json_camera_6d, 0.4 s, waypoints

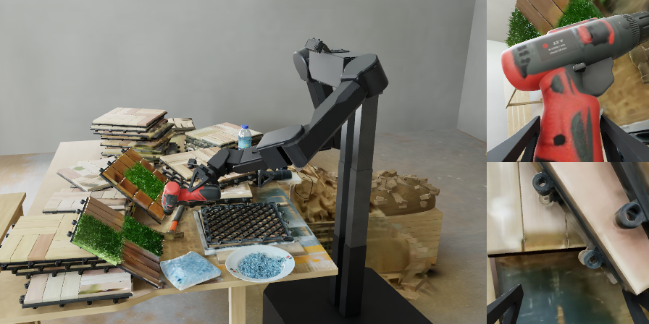R 66 75 2146, -41 86 30, -9 -36 93, 100. L -170 108 1734, -64 68 -35, 15 56 81, 57. Camera 878, 0 -94 -34
{"right": {"position": [0.066, 0.075, 2.146], "rotation": [-0.910, -0.351, -0.223, -0.088, -0.362, 0.928], "gripper": 0.100}, "left": {"position": [-0.170, 0.108, 1.734], "rotation": [-0.755, -0.464, 0.464, 0.152, 0.564, 0.812], "gripper": 0.057}}

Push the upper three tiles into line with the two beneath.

{"right": {"position": [0.050, 0.080, 2.140], "rotation": [-0.906, -0.359, -0.225, -0.098, -0.339, 0.936], "gripper": 0.099}, "left": {"position": [-0.171, 0.105, 1.733], "rotation": [-0.752, -0.469, 0.463, 0.149, 0.564, 0.812], "gripper": 0.016}}
